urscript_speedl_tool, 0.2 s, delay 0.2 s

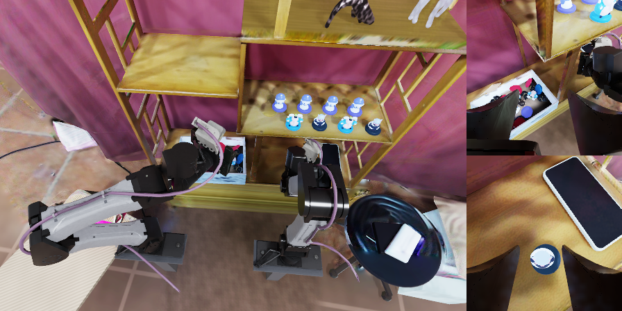R 295 869 525, 54 42 72, 80 -1 -60, 60. L -19 601 419, 57 16 80, 81 2 -58, 72. Camera 900, 1 84 54, 100 -1 0

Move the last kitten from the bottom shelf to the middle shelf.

speedl(in_tool([0.000, 0.000, 0.000, 0.00, 0.00, 0.00]), a=5) # right
rq_move(215) # right
speedl(in_tool([0.000, 0.000, 0.000, 0.00, 0.00, 0.00]), a=5) # left
rq_move(44) # left
